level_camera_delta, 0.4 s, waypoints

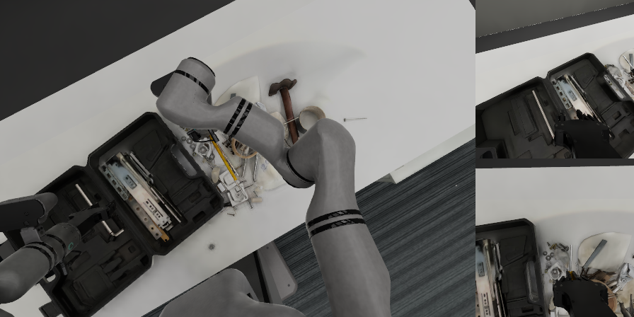R -75 631 119, -3 100 -1, 86 3 51, 9. L -336 575 -79, -5 96 28, 98 0 17, 38. Camera 706, 1 100 8, 100 -1 0

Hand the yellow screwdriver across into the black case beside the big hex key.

R493486497501501499491 L504497504500503500501
